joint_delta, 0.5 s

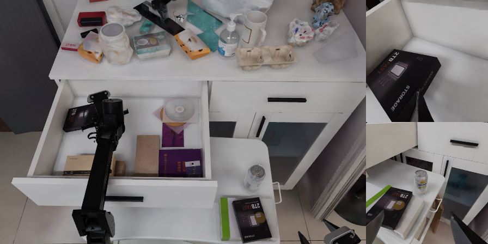R joints -28 36 41 -26 -58 -20, 254 -278 209, 84 48 -26, 50 -87 0, 88. L joints 6 117 129 -39 -33 -10, 561 456 236, 62 59 -52, 62 -77 -14, 0. Camera -33 71 1076, 58 8 -81, 13 -99 0

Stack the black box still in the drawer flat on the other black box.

L548476511509501531500
